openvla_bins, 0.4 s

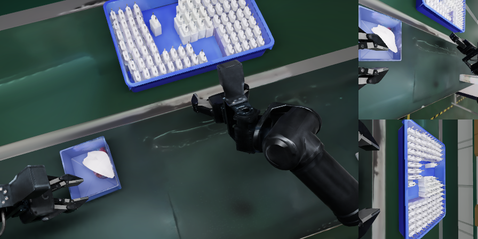R 92 -78 823, -23 -47 85, 95 -28 10, 106. L -227 162 695, 64 3 77, 36 87 -33, 36. Camera 848, 0 -35 -94

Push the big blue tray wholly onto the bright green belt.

128 128 128 128 128 128 255 128 128 128 128 128 128 86
